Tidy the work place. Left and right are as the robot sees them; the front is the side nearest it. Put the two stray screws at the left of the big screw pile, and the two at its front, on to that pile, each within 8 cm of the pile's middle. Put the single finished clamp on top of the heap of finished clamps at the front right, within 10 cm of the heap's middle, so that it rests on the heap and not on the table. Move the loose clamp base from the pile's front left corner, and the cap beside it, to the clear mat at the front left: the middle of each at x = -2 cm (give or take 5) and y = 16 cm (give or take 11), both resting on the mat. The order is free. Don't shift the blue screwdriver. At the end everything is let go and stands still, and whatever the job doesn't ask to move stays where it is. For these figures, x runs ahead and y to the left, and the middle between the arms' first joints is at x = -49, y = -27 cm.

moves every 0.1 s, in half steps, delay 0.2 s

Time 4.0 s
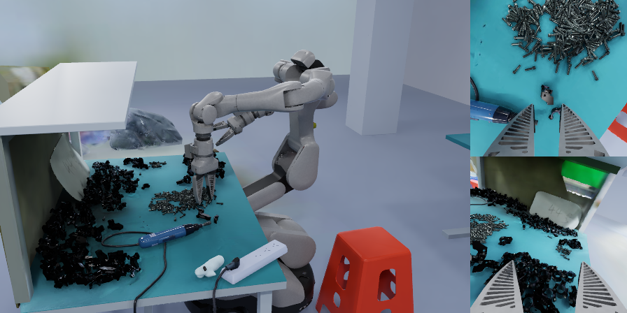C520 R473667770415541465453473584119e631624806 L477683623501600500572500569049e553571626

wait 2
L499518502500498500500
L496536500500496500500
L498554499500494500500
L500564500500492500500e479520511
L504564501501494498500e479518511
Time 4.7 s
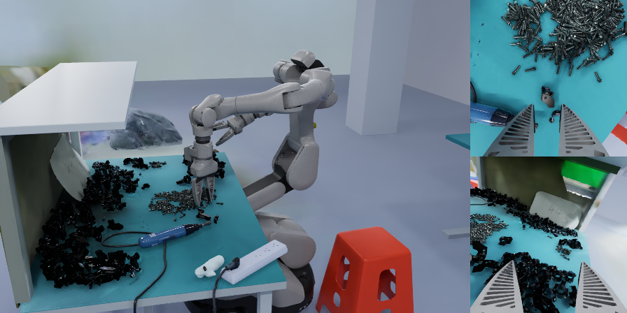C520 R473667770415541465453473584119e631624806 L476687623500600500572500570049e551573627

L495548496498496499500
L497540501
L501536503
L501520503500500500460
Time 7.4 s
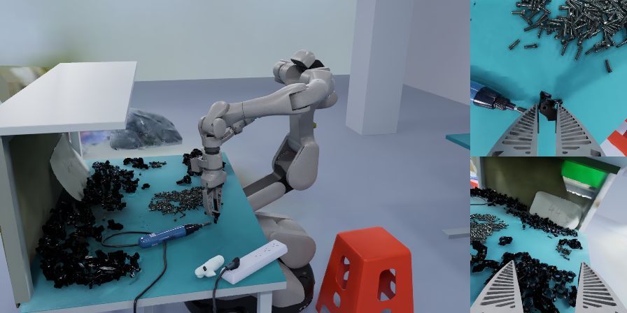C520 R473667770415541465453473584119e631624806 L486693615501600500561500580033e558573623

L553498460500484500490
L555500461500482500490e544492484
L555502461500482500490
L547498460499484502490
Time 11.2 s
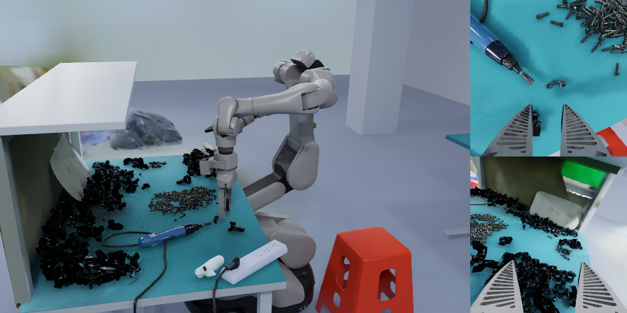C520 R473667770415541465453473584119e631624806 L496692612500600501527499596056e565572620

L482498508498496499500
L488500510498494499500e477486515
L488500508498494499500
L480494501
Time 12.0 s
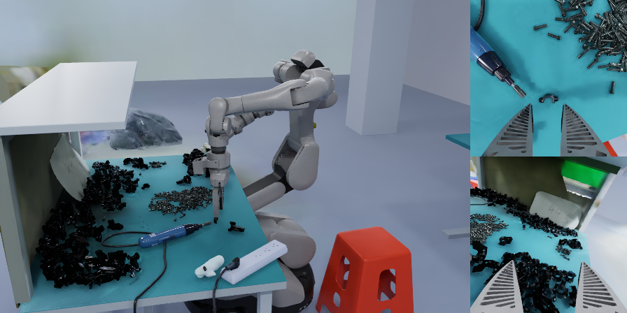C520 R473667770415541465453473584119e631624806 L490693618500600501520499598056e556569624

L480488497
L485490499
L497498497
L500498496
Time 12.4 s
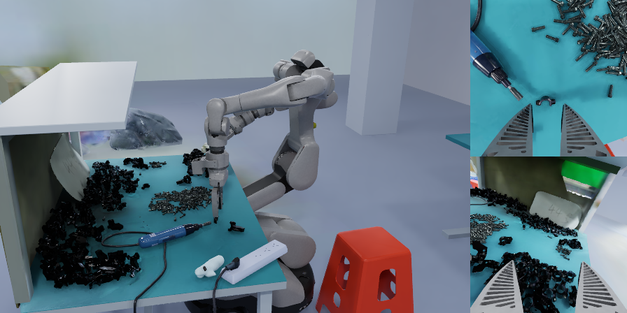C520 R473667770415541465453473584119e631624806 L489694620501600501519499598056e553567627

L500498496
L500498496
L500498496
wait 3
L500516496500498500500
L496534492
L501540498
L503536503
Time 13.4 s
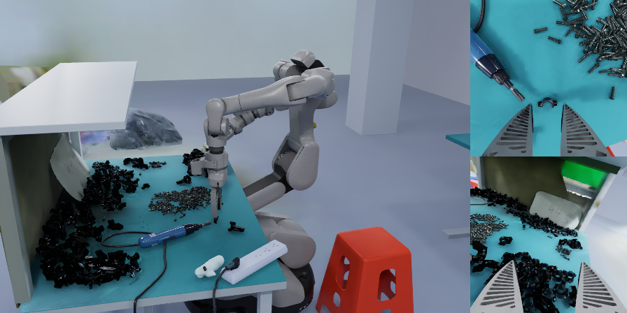C520 R473667770415541465453473584119e631624806 L488695619500600500518500598056e553567627

L503522503500498500460e488496510
L504510501500498500460e490490509
L488492498499500502460
L494496500500500500460
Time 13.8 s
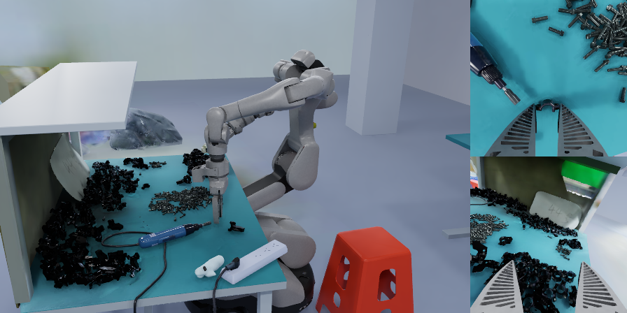C520 R473667770415541465453473584119e631624806 L490701619501600500517500599043e551569628

L499500502500500500460
L502490501
L501480503
L501468503
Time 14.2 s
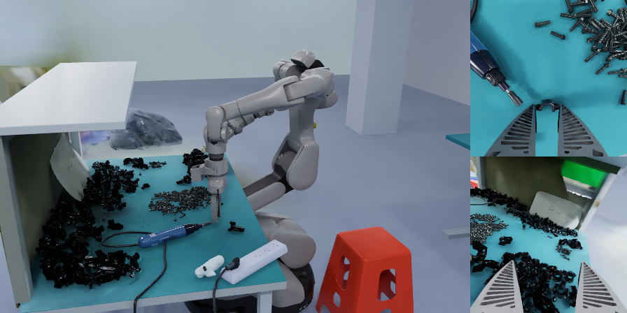C520 R473667770415541465453473584119e631624806 L488700618501600500517500599043e550568628

L502462505
L500474504e498474510
L500488504e494480511
L490492503
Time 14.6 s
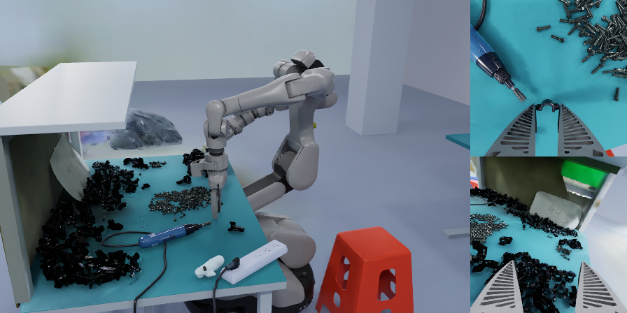C520 R473667770415541465453473584119e631624806 L489695618501600499517501599043e552566628

L492496504
L499500504
hold
hold
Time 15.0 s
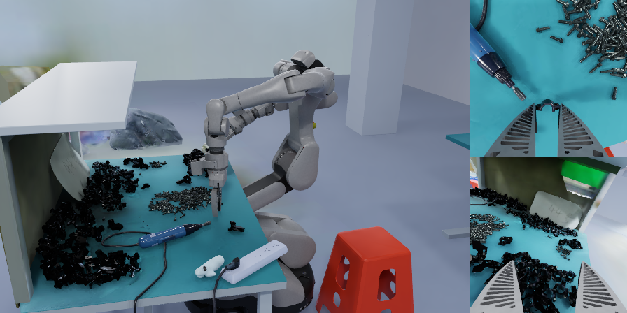C520 R473667770415541465453473584119e631624806 L489694618501600500517500599043e551563629

hold
L526500505500502500490
L550500508500504500490
L541500504
L535504502500504500490
L538510501e522484493
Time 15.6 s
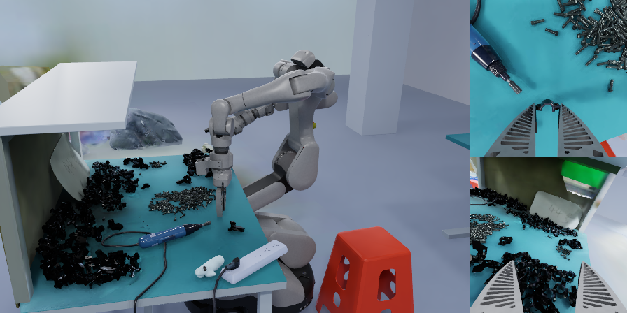C520 R473667770415541465453473584119e631624806 L494694620500600500519500598043e556562626

L536510501e518480496
L512496502499504504490
L512500502
L511510498
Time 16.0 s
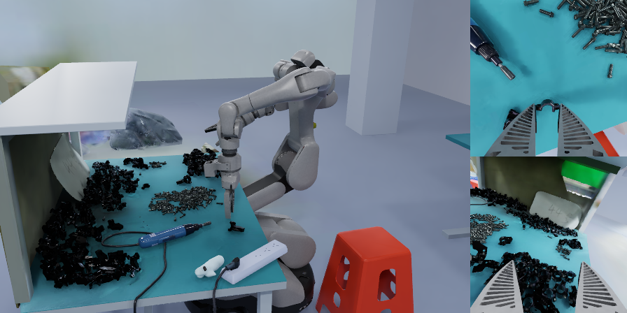C520 R473667770415541465453473584119e631624806 L501696621501600500520499598043e560560625

L505512498
L503512497e488492508
L505514498e486490510
L491504501
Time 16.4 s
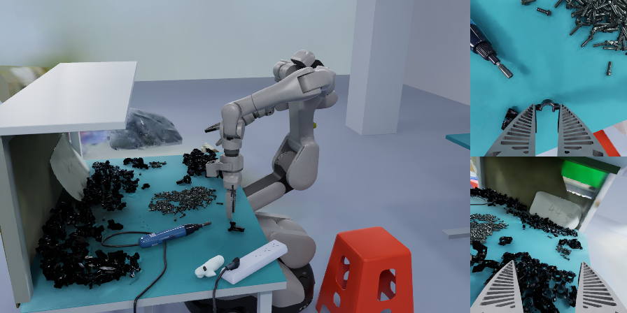C520 R473667770415541465453473584119e631624806 L502697621500600500521500598043e562560624

L496506500
L502510501
L504508500501502498516
L503504497501502498516
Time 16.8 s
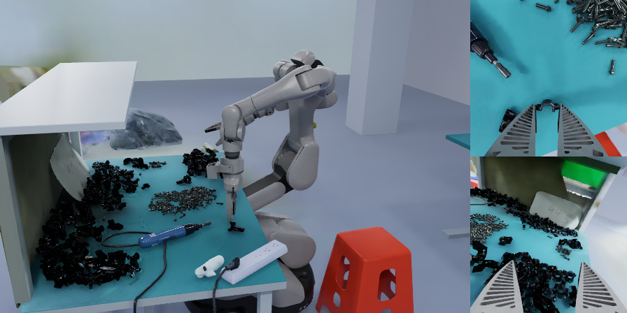C520 R473667770415541465453473584119e631624806 L503699621500600500522500598043e561559625

L501502496498500499515
L503504499498500499505
L504504500
L504502501
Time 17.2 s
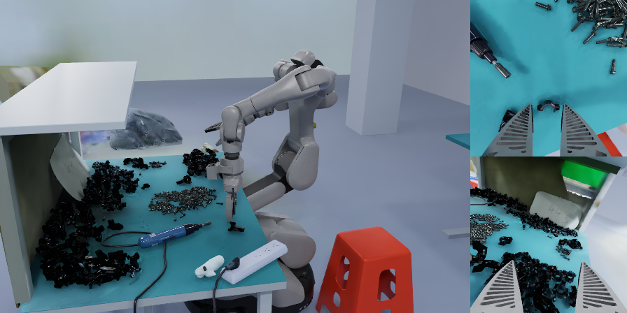C520 R473667770415541465453473584119e631624806 L503700620501600500522500598056e560559625

hold
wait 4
L497480509
L493458519
L480462542499504502462
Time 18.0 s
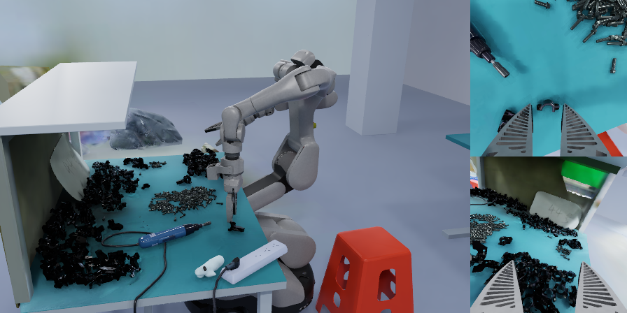C520 R473667770415541465453473584119e631624806 L503700621501600500522500598057e560559625

L474478559499508502462
L479490558500508500480
L479498558500508500500
L478504566500508500500
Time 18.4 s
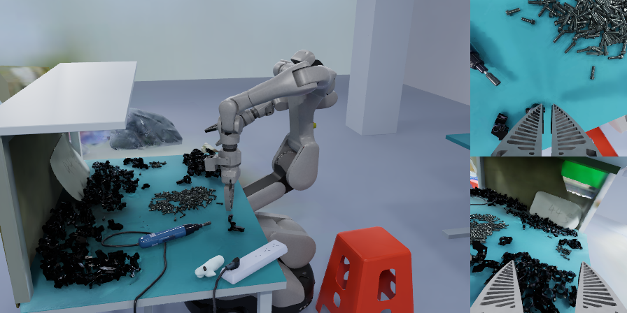C520 R473667770415541465453473584119e631624806 L500694630501600500525500597016e558556627

L475504568500508500500e460490532
L477504562500506500500e462488533
L477502551499506502500
L478500541499506502500
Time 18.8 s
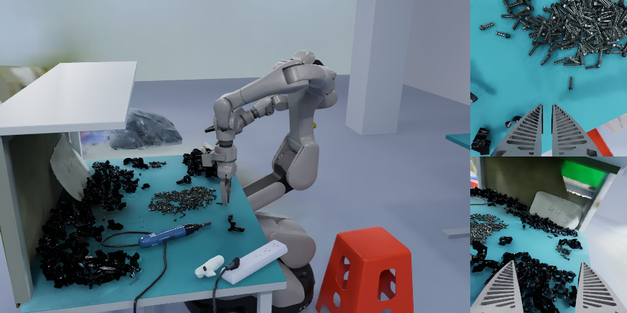C520 R473667770415541465453473584119e631624806 L497695643502600500529499596017e552555632

L484500537
L488502526
L487500519499502502500
L487500519
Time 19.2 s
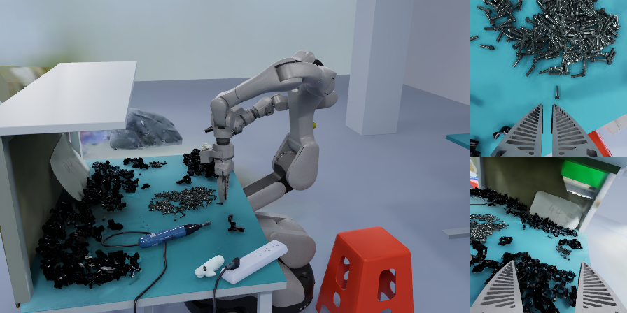C520 R473667770415541465453473584119e631624806 L494695650501600500532500595017e547554636

L489500517
L491500514
L491500514502502501500e490492515
L489500513e490492515
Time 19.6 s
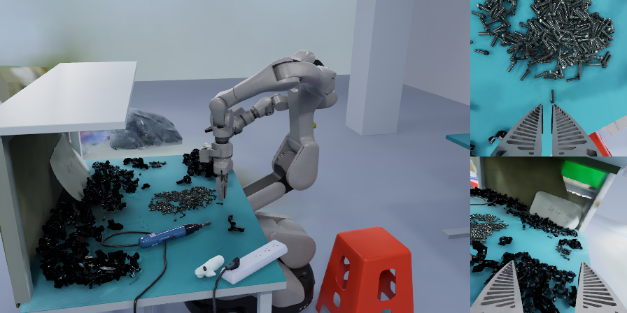C520 R473667770415541465453473584119e631624806 L493696653501600499533500594017e546554637

L486496508
L488496508
L489496507
L490496505
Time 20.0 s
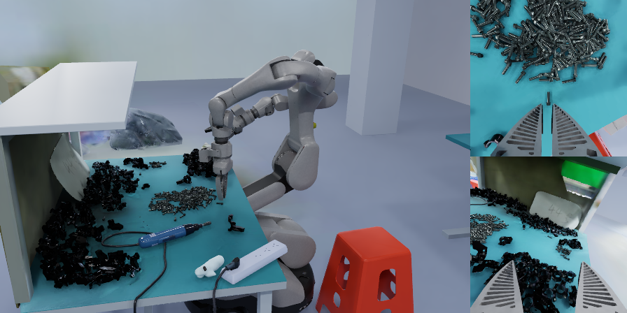C520 R473667770415541465453473584119e631624806 L492696656502600500534499594017e544554639

L491496501
L491496501
L491496501
L491496501
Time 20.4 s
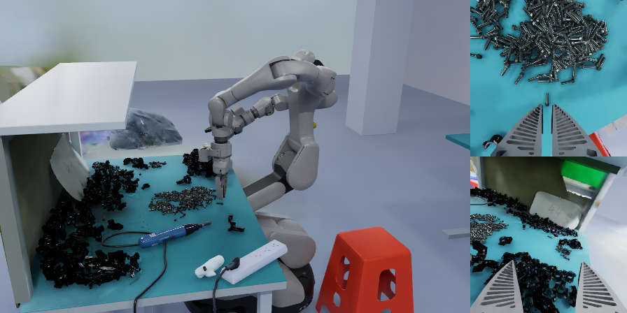C520 R473667770415541465453473584119e631624806 L492696656502600500534499594017e544553640

L494498500
L496498500
hold
hold
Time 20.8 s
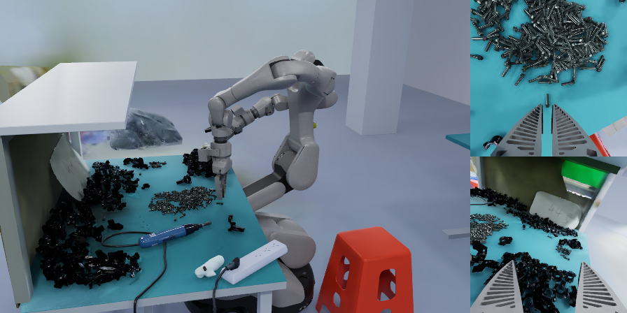C520 R473667770415541465453473584119e631624806 L491696656501600500534499594017e544554640

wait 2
L503516499500504500500
L505534498500506500500
L510540502
L511536504
L510524502
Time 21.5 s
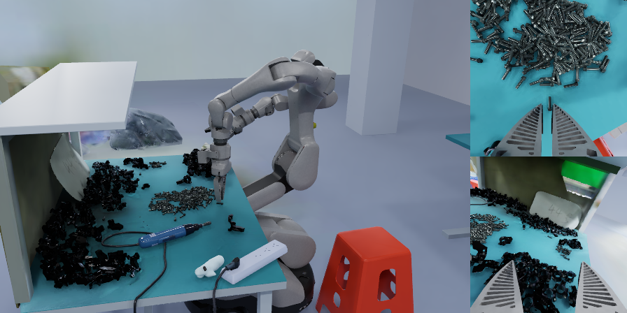C520 R473667770415541465453473584119e631624806 L490699656500600500536500593017e543555640

L509516499
L507510498499502497495
L507508498499502497495
L507506498501500498495
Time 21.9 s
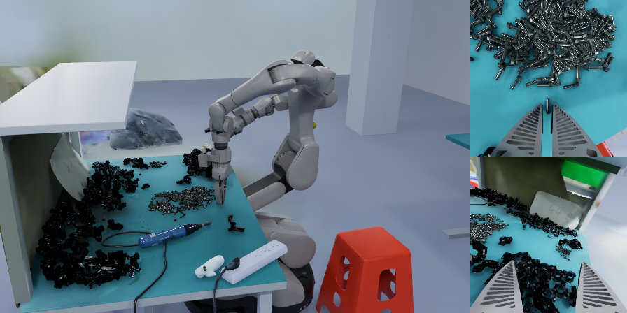C520 R473667770415541465453473584119e631624806 L491702656500600500537500593017e542557640

L507504498501500498495
L507504498500500500495
L507504498500500500495
L507504498500500500495
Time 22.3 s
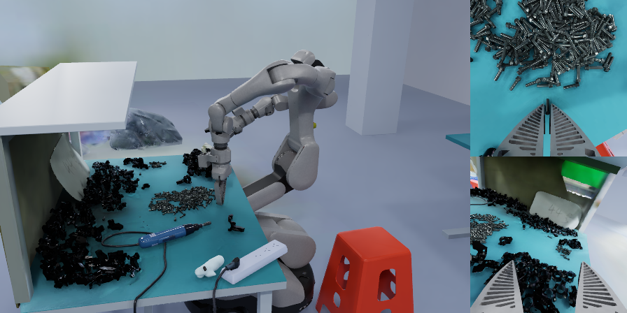C520 R473667770415541465453473584119e631624806 L491703656500600500537500593009e542557640

L507504498499500497495
L507494498499500497508
L506484500
L504472500
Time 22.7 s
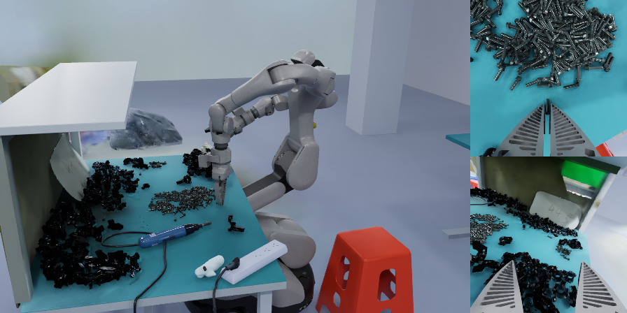C520 R473667770415541465453473584119e631624806 L491703656500600500537500593008e542557640

L503464499
L500474500
L499488502
L503496503
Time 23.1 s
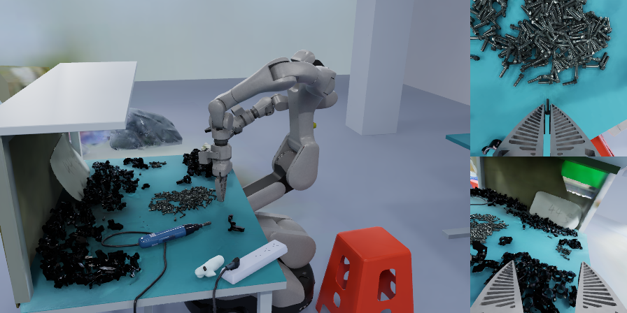C520 R473667770415541465453473584119e631624806 L491698656501600500536500593009e543555640

L503498503
L503498503
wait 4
L475498504500512500500
L450498507500524500500
L436502506500530500500
L433504507500532500500
